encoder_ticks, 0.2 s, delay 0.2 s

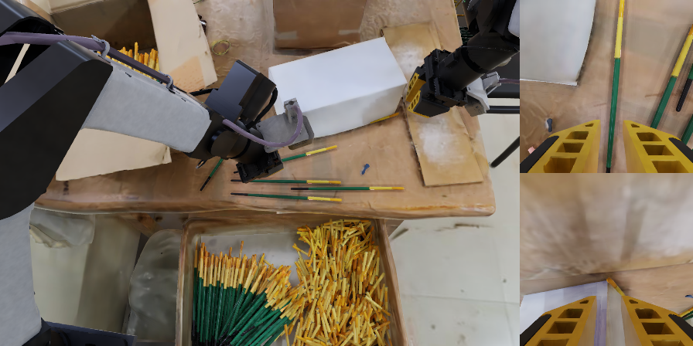R joints 7 156 126 -59 -25 95, 495 -177 40, -4 43 -90, -100 -5 2, 18. L joints -30 125 60 0 10 32, 360 68 35, 28 -36 -89, -89 -45 -10, 17. Camera 58 5 651, 39 12 -91, 14 -99 -7
2127,3826,3486,1372,1767,3125,18,1703,3470,2733,2049,2163,2407,17

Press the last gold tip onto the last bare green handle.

2127,3827,3490,1371,1765,3125,18,1715,3403,2719,1984,2031,2212,23
